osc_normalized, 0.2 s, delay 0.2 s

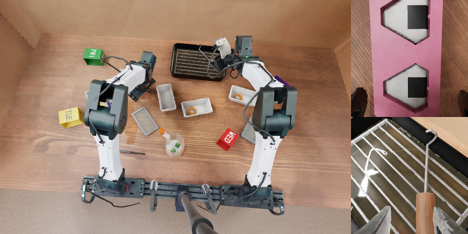R 574 -120 94, 56 48 -67, 66 -75 0, 39. L 433 223 25, 20 27 -94, 81 -59 0, 87. Camera -19 39 858, 37 1 -93, 6 -100 1

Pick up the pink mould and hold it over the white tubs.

[0.000, 0.000, 0.000, 0.000, 0.000, 0.000, 0.16, 0.003, 0.000, -0.001, 0.000, 0.000, 0.000, -0.82]
